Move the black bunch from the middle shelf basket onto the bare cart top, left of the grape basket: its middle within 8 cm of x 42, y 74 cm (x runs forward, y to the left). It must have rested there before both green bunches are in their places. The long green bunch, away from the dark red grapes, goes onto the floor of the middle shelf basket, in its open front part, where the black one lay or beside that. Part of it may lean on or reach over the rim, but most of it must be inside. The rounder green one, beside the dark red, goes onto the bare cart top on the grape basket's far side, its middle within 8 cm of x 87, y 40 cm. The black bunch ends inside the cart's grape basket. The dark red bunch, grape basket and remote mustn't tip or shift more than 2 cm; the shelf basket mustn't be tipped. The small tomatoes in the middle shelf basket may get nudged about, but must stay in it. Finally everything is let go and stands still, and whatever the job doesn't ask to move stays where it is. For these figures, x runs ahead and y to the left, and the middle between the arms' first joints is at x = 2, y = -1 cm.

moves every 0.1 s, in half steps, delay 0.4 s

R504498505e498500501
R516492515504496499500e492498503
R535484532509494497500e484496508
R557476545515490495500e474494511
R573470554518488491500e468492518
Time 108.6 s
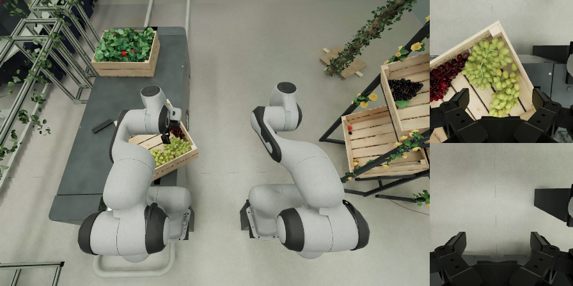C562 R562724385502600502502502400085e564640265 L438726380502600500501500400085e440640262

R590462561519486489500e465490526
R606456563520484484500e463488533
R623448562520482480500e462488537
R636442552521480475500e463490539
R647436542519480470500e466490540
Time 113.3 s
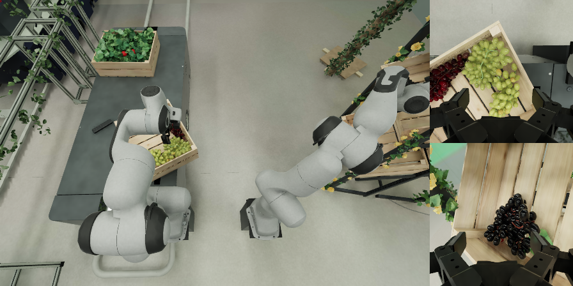C562 R734689430559544568549548427085e605650330 L438726380502600500501500400085e440640262

R518510496
R517508494
R513504495
R509504497502500499500
R511508496
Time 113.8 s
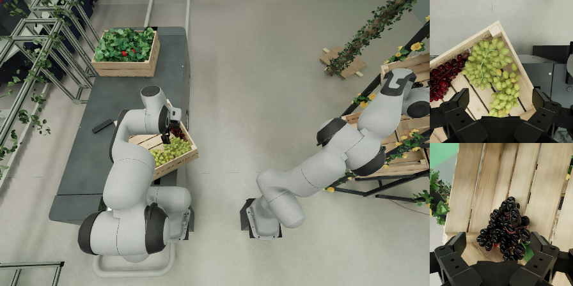C562 R739691429559542569550549428085e609653330 L438726380502600500501500400085e440640262

R512508498
R508502499
hold
hold
hold
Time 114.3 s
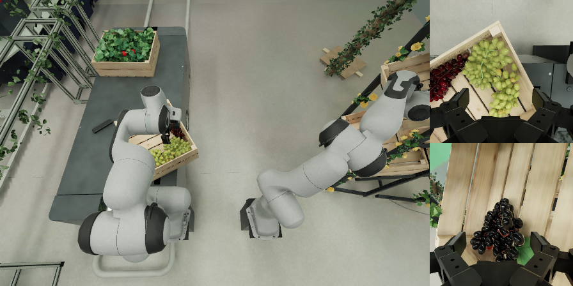C562 R742694428559542569549549428085e612655330 L438726380502600500501500400085e440640262

hold
R514520503506500498500
R528544507509500495500
R544548522507500495500
R545532541
R530506547
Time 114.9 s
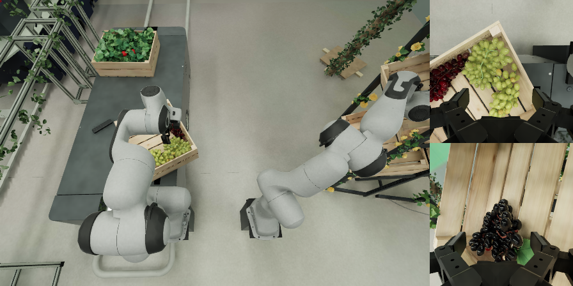C562 R743694428559541569550549429085e614657331 L438726380502600500501500400085e440640262

R521508535
R516508509
R509502501
R500496500500500500460
R498498501500500500460
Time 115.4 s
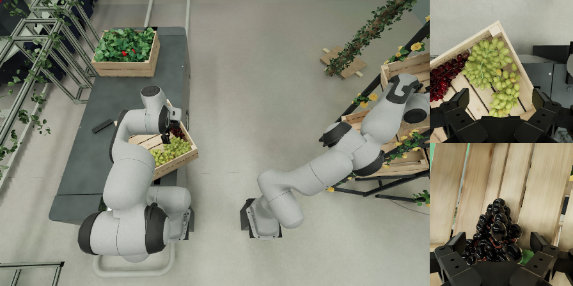C562 R751703435560537571551551431085e621667335 L438726380502600500501500400085e440640262

R498500501500500500460
R498500501500500500460
R499500503500500500460
R497502503500500500460
R497502503500500500460
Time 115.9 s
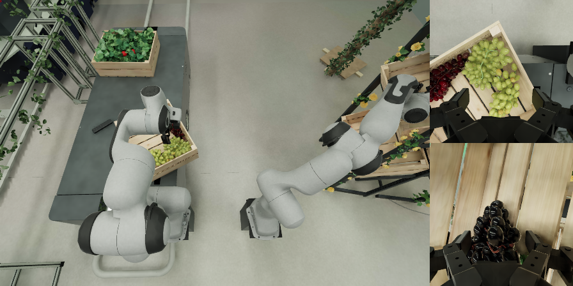C562 R753703436560537571551551430068e622670337 L438726380502600500501500400085e440640262

R497502503500500500460
hold
hold
hold
hold
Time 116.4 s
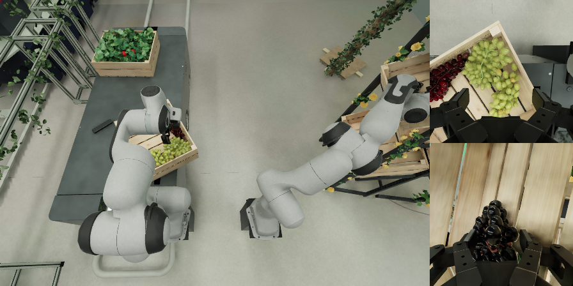C562 R753703435560537571551551430057e622669337 L438726380502600500501500400085e440640262

R490482502
R483464500
R477450500
R479452495
R476454492
R467450497
R458444501
R459448498
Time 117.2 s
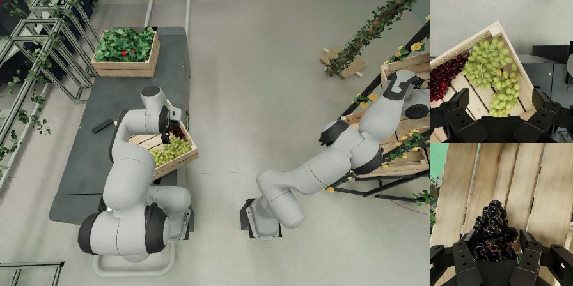C562 R749696436560536571551551431057e619665336 L438726380502600500501500400085e440640262

R464450496
R464448496
R461446499
R461448497
R480470497
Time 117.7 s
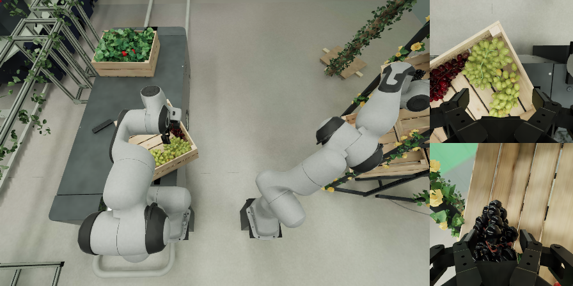C562 R739683437560537571551551431057e610656334 L438726380502600500501500400085e440640262

R498492494
R511506494
R509500495
R505490496
R505492496
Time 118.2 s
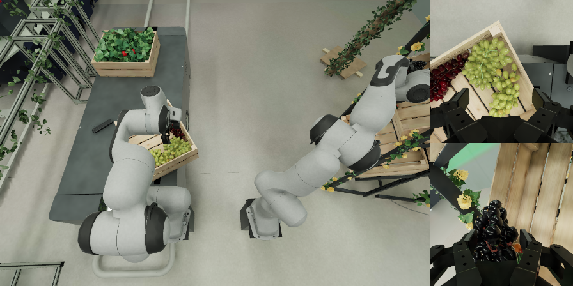C562 R730672438560537571551551431056e602649332 L438726380502600500501500400085e440640262

R503498497
hold
hold
hold
R472498504496496501490
